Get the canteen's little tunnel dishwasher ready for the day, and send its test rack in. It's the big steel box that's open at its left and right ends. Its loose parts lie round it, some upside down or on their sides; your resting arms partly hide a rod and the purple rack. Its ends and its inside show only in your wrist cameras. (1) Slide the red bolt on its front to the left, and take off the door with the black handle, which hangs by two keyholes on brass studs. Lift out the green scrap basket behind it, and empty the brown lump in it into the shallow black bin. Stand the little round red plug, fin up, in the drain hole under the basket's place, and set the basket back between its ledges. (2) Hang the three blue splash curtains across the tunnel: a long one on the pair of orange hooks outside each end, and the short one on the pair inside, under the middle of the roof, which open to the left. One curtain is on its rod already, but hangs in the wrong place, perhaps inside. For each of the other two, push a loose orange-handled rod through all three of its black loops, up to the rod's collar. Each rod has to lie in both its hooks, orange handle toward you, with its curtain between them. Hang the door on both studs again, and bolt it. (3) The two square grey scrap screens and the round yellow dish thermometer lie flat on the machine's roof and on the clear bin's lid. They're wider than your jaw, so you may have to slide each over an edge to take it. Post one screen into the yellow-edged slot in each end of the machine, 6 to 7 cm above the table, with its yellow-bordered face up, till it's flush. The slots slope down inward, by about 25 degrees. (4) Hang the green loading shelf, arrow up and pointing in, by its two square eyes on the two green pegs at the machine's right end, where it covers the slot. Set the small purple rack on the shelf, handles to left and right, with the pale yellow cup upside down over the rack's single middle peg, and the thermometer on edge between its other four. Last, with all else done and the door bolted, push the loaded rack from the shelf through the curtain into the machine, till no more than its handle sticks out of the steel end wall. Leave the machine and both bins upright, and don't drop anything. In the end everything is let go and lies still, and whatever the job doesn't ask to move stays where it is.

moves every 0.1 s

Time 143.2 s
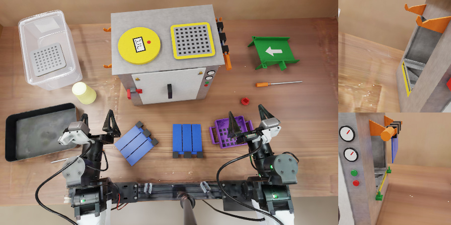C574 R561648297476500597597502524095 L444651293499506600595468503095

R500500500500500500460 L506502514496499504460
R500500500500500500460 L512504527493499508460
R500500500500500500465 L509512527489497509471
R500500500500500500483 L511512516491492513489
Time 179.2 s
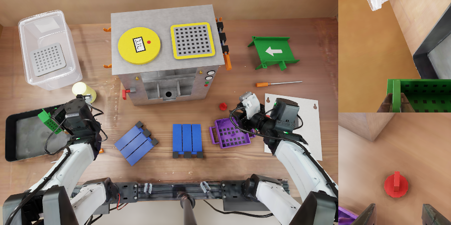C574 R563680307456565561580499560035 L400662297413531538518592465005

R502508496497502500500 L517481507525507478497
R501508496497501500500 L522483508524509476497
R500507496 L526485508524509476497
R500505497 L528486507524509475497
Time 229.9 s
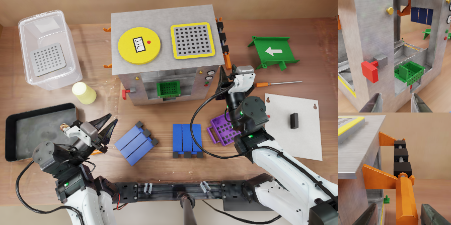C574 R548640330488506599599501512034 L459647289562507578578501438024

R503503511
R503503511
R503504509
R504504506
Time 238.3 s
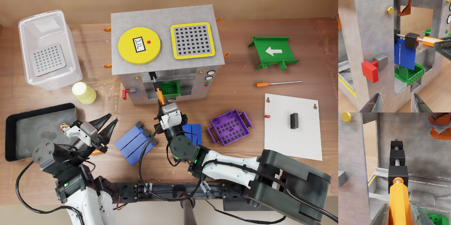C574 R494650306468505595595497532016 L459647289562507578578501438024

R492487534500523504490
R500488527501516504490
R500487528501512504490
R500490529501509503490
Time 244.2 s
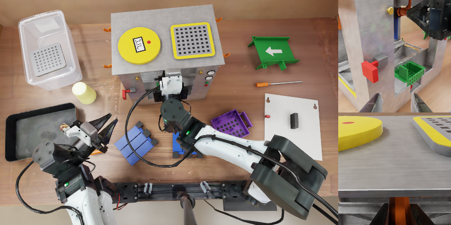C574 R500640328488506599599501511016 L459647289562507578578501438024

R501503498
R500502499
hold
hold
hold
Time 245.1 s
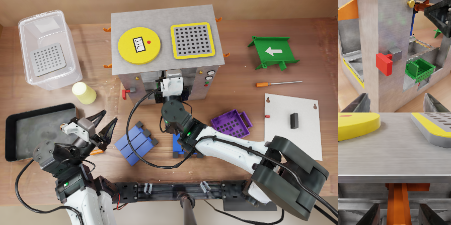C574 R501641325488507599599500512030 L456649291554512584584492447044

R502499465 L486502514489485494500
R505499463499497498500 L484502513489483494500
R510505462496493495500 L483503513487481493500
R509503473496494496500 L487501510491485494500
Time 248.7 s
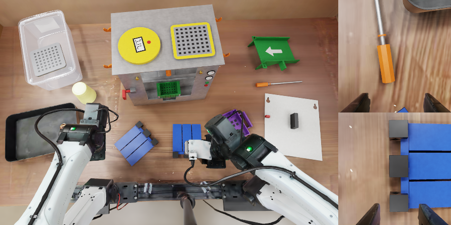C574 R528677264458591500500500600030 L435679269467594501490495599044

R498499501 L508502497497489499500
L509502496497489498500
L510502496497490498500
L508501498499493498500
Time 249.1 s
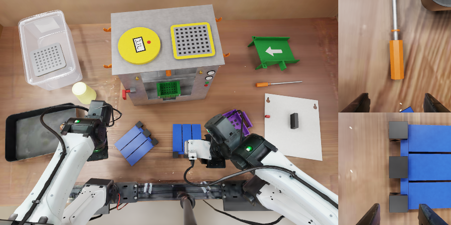C574 R528677264458591500499500600030 L437680267468595493480500598044

L506500500501495498500
L504499501501497499500
L504499501
L503499500
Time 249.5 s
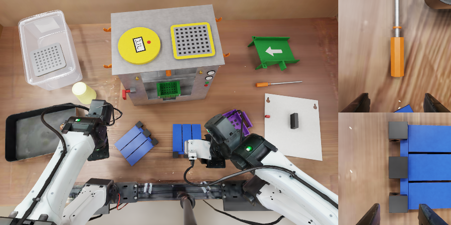C574 R528677264458591500499500600030 L437680267469595493477500597044

L503500499
L503500500
L502500500
hold
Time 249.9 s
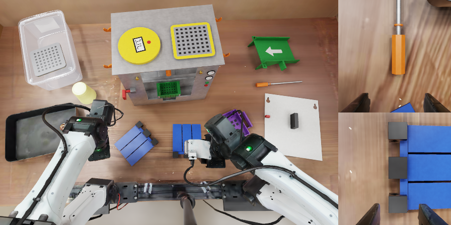C574 R528677264458591500499500600030 L438680267470595493477500597044

hold
hold
R493513500500500500524 L494513500
R488524499499500500524 L490524500500499500500
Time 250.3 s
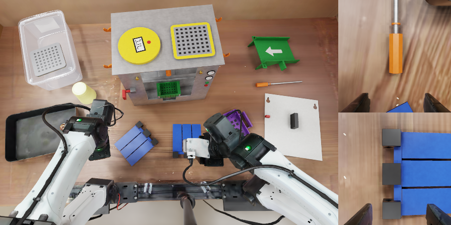C574 R525677267455589503499496600048 L438681269470595495476497597044

R493529494497500498512 L489528495
R500533488495501495500 L488529487494500500500
R500530490496501496500 L489526489496501500500
R500529491496501496500 L490525489496502501500
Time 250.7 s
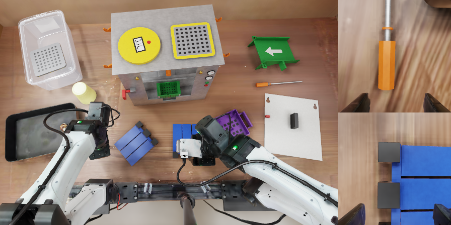C574 R520684267454589502498497600054 L435688270470595496474496597044

R505523490496501495500 L493519488495502501500
R505520490497501495500 L493517488495502501500
R505519492498501496500 L493516489496501501500
R505520492498501496500 L492516489496501501500
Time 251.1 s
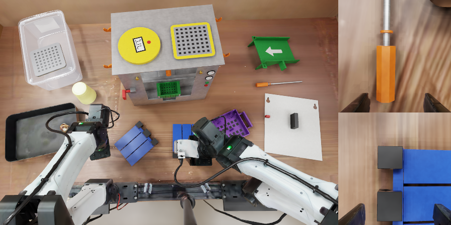C574 R519687266454589501498498600054 L434691269471595495475497597044

R508518491497501495500 L493513488496501501500
R507517491498501495500 L493512488496501501500
R506517492498501496500 L494513489496501501500
R506519492498501496500 L493514489496501501500
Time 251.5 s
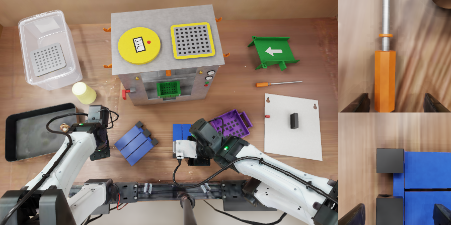C574 R518690266454589501499498600054 L433694269471595495475497597044

R507518491497501495500 L494513488496501501500
R508515491497501495500 L494510488496501501500
R509512492498501496500 L495508488496501501500
R509510493499501497500 L496507489497501501500
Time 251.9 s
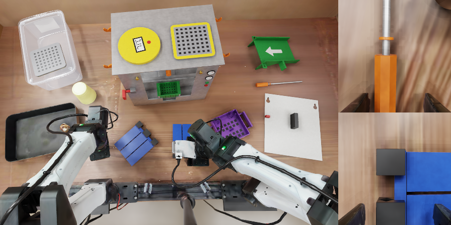C574 R517691266454589501499499600054 L433695269471595495475498597044

R509510492499500496500 L496507489497501501500
R509510492498500496500 L496506490497501501500
R507506495499500497500 L496506490497501501500
R505505496 L496504492
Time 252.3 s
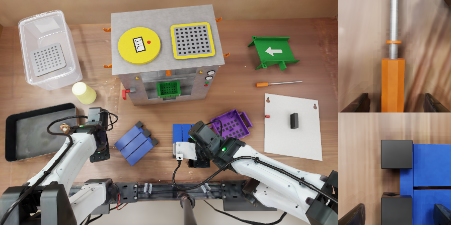C574 R519693265456590500499499600054 L433697267471595493475500597044

R504503497 L497502495
R502501498 L498501498
hold
hold
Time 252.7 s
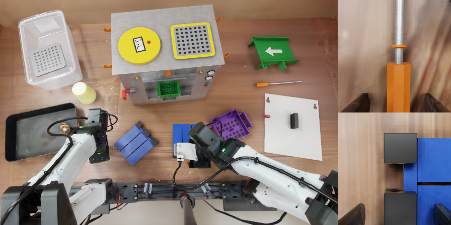C574 R520694264458591500499500600054 L432697266470595492476500597044

hold
hold
hold
hold
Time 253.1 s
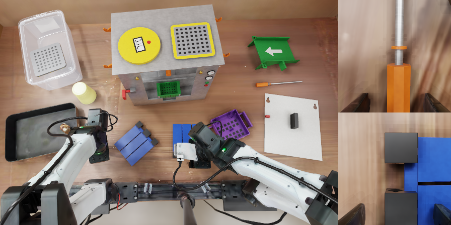C574 R520694264458591500499500600054 L432697266470595492476500597044

R499499500500500501460 L500500500500500500460
R499499500500500501460 L500500500500500500460
R499499500500500501467 L500500500500500500480
R500501500500500500477 L500500500500500500486
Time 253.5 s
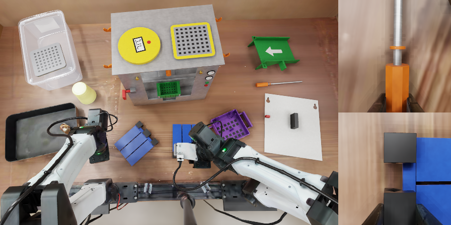C574 R520694264457590500499499600024 L432697266470595492476500597015

R500501500500500500477 L500500501500500500486
R500501500500500500477 L500500501500500500486
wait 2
R501482504 L500476499500501500490
R502463508 L500452498499502500490
R497444515 L498438503502510501490
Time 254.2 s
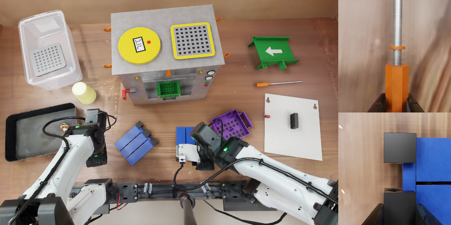C574 R523690262463593495500505600024 L432689262470594486477507597015

R488432524506500507490 L496438510505517501490
R487430525508498508490 L497447502502524501490
R490432523508496507490 L498453500501527501490
R491440526513492508490 L500458499501529501490
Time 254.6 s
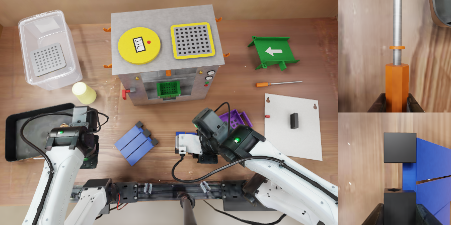C574 R522671268461592499500501600024 L431673260468595493497506600015

R492446530518487510490 L501460499501529500490
R495457529521484510490 L503463500501530500490
R497463527522482509490 L505465501502530499490
R496468525523481509490 L507469501502531499490
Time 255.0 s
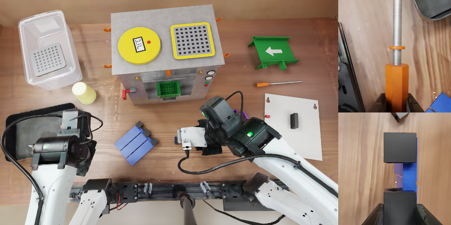C574 R521662275455589508488485598024 L431663258467594501523507597015

R495469526525480510490 L508471500502531498490
R495470526525480509490 L511473501502531497490
R497472524524480509490 L513475501502531496490
R497475522524480508490 L514478501502531496490
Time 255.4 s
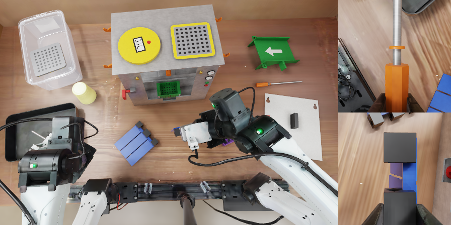C574 R521657284445582518475463589024 L433656257469595511549506587015

R498476521524480508490 L515479501502532496490
R498478519523480507490 L516480502502532496490
R499481517523480507490 L517480502503532496490
R499482516522479507490 L518481502503532496490
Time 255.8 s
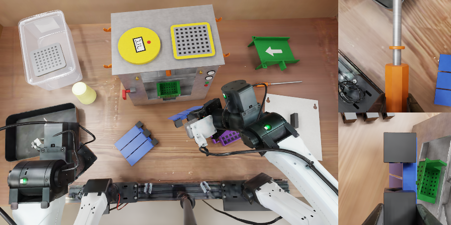C574 R520652292436572526465442573024 L435652256475595518571506570015

R499483515522479506490 L518482502504532496490
R498487509516484505490 L519483503504532496490
R497493503509489503490 L520483502504532496490
R498496499504493502490 L520484502503532497490
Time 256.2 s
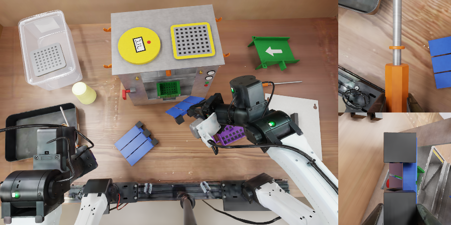C574 R520649294429565527459431559024 L439649257482595525588504548015

R499496501503496501490 L520485502504532497490
R500497502502498501490 L520486502504532497490
R500497502 L521486501504532497490
R500497502 L521487501504532497490
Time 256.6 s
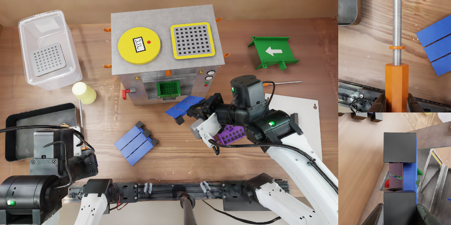C574 R520649294429565526458430557024 L442647257489595529598505521015

R500497501 L521488501504532497490
R499498501 L521489500504532497490
R499498501 L521489499504532497490
R500498501 L522490498504532497490
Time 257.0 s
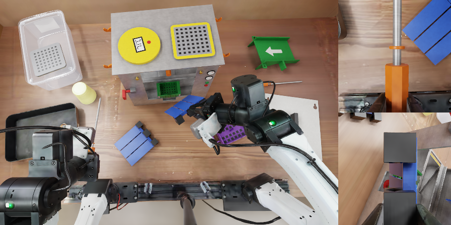C574 R520648294428564526458429557024 L446646257497595530600506494015

L522491498504533496490
L522493497504532496490
L522494496503533496490
L522497494503532495490
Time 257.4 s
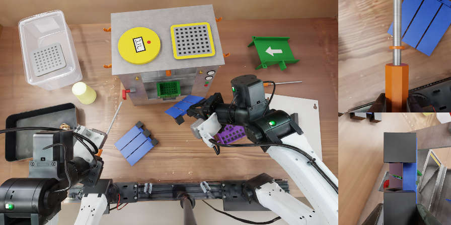C574 R520648294428564526458429557024 L450646257505595529594506465015

L523499493502532495490
L523502491502532494490
L523505488501531494490
L524508486500532494490
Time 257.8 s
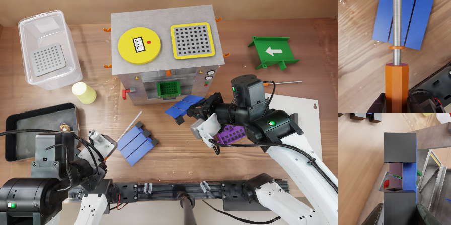C574 R520648295428564526458429557024 L454648255514596526580505440015

L524508486500531493490
L528506492500526493490
L531503498501520493490
L529501502501513493490
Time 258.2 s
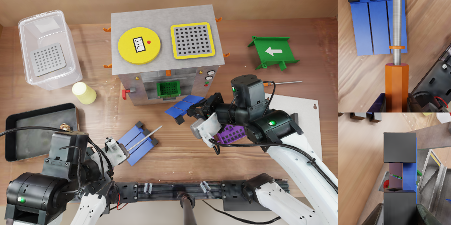C574 R520648295428564526458429557024 L460651254522595522560504420015

L523500503499503494490
L517500504497499495490
L514500504497497496490
L512500503498497497490
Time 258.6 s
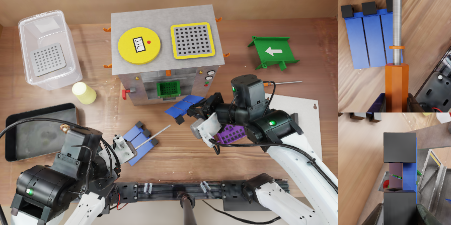C574 R520648295428564527458429557024 L465651256525594521558503419016

L512500503498498497490
L511500503498498498490
L510500503498498498490
L508499501498498498490
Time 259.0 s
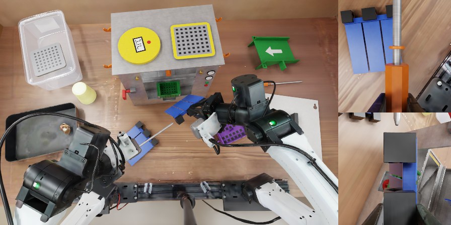C574 R520648295428564527458429557024 L467651258525595521559502419016

L506499500499498498490
L505499499
L505498499
L505498498499500497490
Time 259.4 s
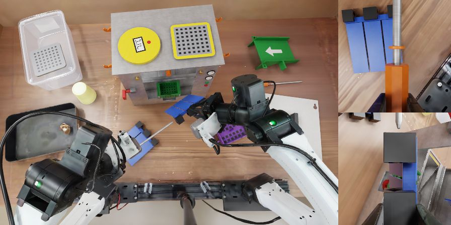C574 R520648295428564527458429557024 L467651258524595521560502420016

L505498498499500497490
L505498498499501497490
L505498498
L505498499
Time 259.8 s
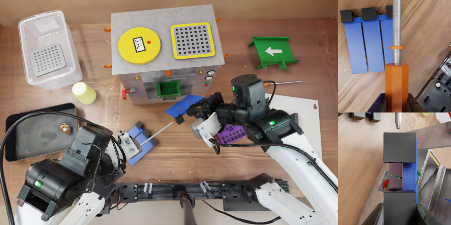C574 R520648295428564527458429557024 L468651258525595520560502420016

L504498499
L502499500
hold
hold
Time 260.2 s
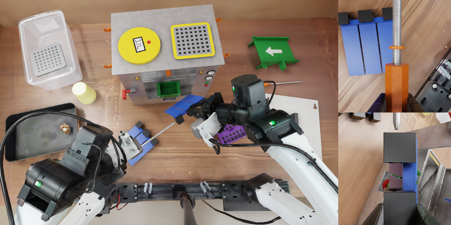C574 R520648295428564527458429557024 L468651257527594520560500420016

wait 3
R498500498
R496499497
R495499496
R494499496
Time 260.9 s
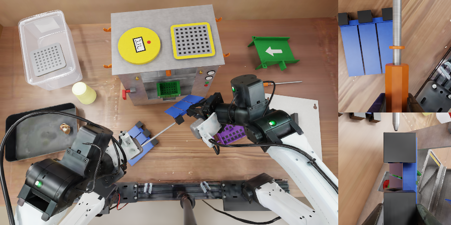C574 R519648294428564526458429557024 L469651257527594519559500420016

R493499495
R494499495
R493499495500500501490
R492499494
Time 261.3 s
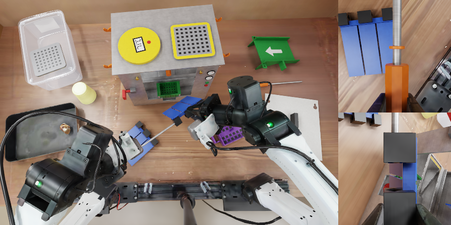C574 R518648293428564526457430557024 L469651257527594519559500419016

R493499494
R493500494
R493500493
R493501493
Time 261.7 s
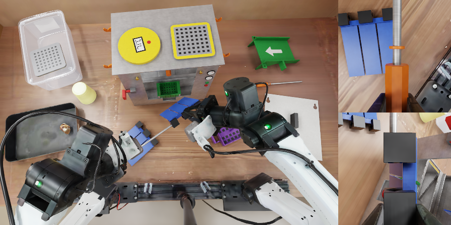C574 R515647292428564525457430557024 L469651257527594520559500419016

R493502493 L503499502
R493503492 L505499503
R493503492 L505500503
R494504491 L506500503
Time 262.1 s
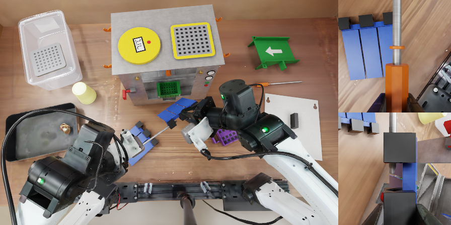C574 R513647291428564526457429556024 L470651259527594520559500419016

R493504491 L506500504
R494504491 L506500504
R493505491 L506500503
R493505490 L506500503
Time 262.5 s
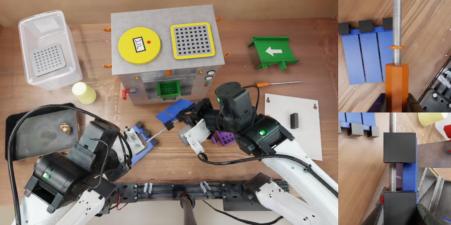C574 R511647289428564526457429556024 L472651260528594520559500420016

R493505490 L505499503
R493505490 L506499503
R493505491 L506500504
R494505491 L506500504
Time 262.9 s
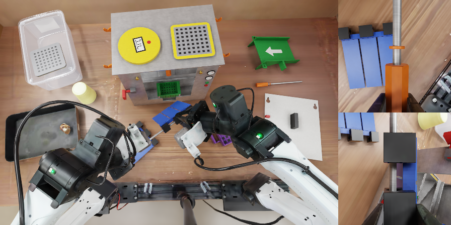C574 R509647288428564526457429556024 L474651262528594520559499420016

R494505491 L505500503
R494505490499500501490 L506500503
R494504491 L506499503
R494504491 L506499504
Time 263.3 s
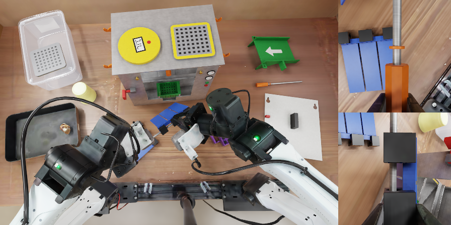C574 R507647286428564525457429556024 L476651263528594519559499420016

R493504491 L506499504
R494504491 L506499504
R493505490 L506499503
R493505490 L506499503
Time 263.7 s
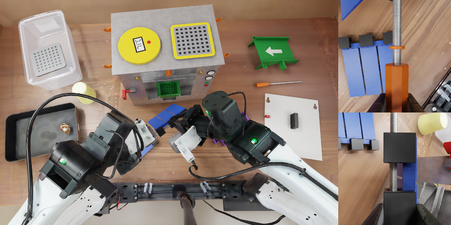C574 R505647285428564526457429556024 L478651265528594519559499420016

R493505491 L506499503
R496505492 L507499504
R498505494 L507500504
R499505495 L506500504
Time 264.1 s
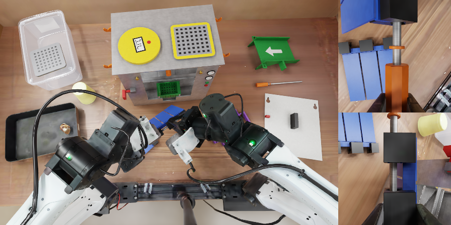C574 R504647284428564526457429556024 L480651267528594519559499419016

R499505495 L506499503
R499505495 L506499504
R499505495 L506499503
R500504495 L504499502
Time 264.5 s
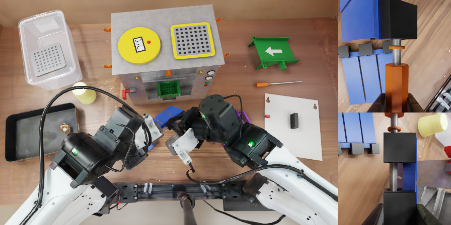C574 R504647283428564526458429557024 L482651268527595518559499419016

R500503496 L502498501
R500501497 L501497501
R500501498 L501497501
R500501498 L501497501
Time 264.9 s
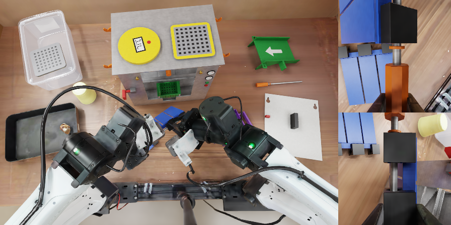C574 R503647283427564526458429556024 L482651268527595518559499419016

R500502499 L501497501
R500502499 L500498501
hold
hold
hold
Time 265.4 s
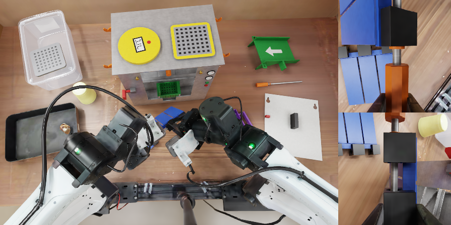C574 R504648283428564526458429556024 L483651268527595518559499419016

R500501500499500500521
R500501500499500500521
R500501500499499500518
hold
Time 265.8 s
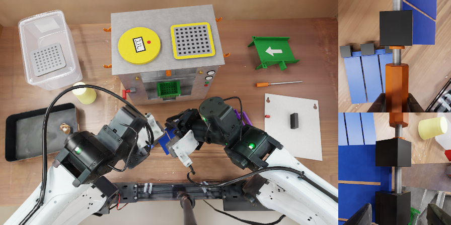C574 R503647282427563525458429556044 L482651268525595519560500420016

R501501502
R501502503
R513493500500502499500
R525484497500503499500
